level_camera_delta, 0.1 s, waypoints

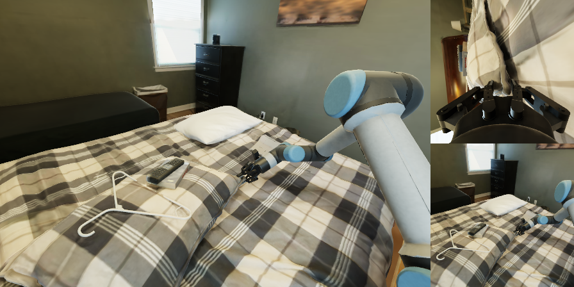R 154 598 675, -83 45 -34, 41 90 17, 38. Camera 685, 2 51 86, 100 -5 0

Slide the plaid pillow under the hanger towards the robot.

R518500522501497499462
